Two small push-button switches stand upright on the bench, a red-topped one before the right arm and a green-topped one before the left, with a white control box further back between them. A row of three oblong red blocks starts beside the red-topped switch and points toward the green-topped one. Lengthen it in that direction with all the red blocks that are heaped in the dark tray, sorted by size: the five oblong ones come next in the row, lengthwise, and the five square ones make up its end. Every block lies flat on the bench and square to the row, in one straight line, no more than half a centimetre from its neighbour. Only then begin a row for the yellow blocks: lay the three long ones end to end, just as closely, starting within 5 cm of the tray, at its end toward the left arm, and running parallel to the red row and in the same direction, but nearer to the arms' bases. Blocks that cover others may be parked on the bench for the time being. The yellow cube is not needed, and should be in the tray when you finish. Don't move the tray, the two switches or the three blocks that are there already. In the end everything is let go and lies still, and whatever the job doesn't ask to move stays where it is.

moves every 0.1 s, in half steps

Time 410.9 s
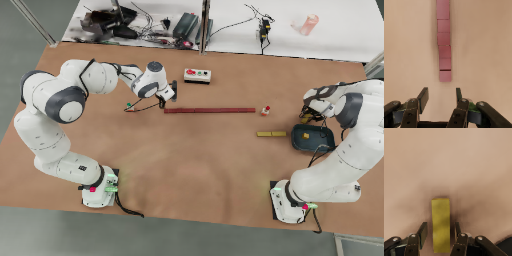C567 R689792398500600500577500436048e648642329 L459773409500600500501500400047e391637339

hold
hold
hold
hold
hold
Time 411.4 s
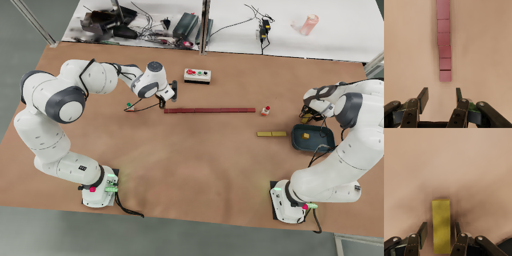C567 R689793398500600500577500437048e648642329 L459773409500600500501500400047e391637339

hold
hold
hold
hold
hold
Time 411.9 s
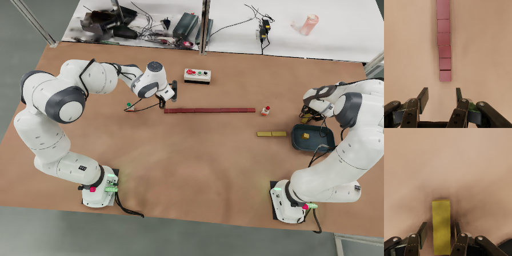C567 R689793399500600500577500437048e648643329 L459773409500600500501500400047e391637339

R500498500499500502460
R500498500499500502460
R501498498499500502460
R499500497498500499468
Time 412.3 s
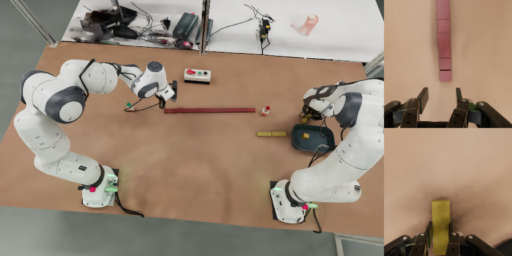C567 R689793399500600500577500436028e648643329 L459773409500600500501500400047e391637339

R501500498498500499472
R501500498500500500472
R501500498500500500472
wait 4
R498484495
R496470489
R496434489
R496396489
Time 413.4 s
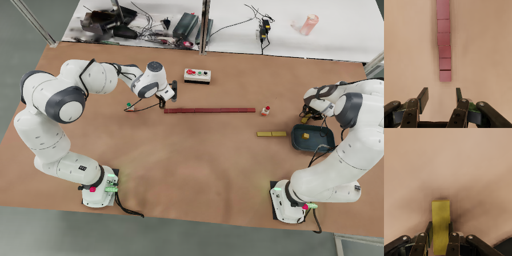C567 R689791399499600500577501437028e647642328 L459773409500600500501500400047e391637339

R488372488501502498490
R478364486501504498490
R439386475501512498490
R405416463499518497490
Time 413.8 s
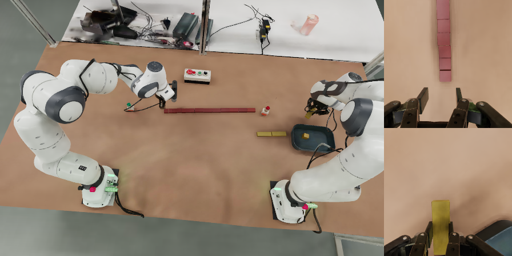C567 R686775400498600500576501434028e645635318 L459773409500600500501500400047e391637339

R363448444499526497490
R336470430499530497490
R320482423501536498490
R318488422503540497490
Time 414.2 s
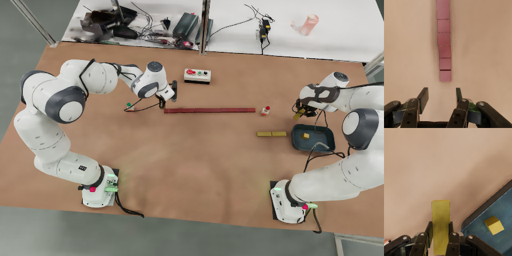C567 R663772394498600497564499423028e640630308 L459773409500600500501500400047e391637339

R321488426506544496490
R324490427507546494490
R328490429507548494490
R330490430507550494490
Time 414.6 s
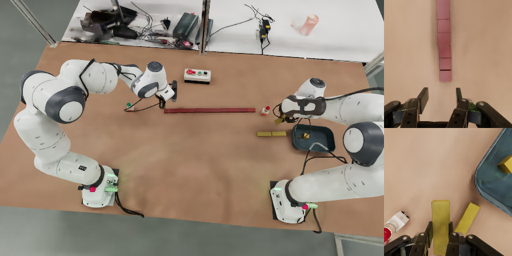C567 R635773385498600496544497410028e635628300 L459773409500600500501500400047e391637339

R333492433509548495490
R336492435509548495490
R337498437508544497490
R339504438508542497490
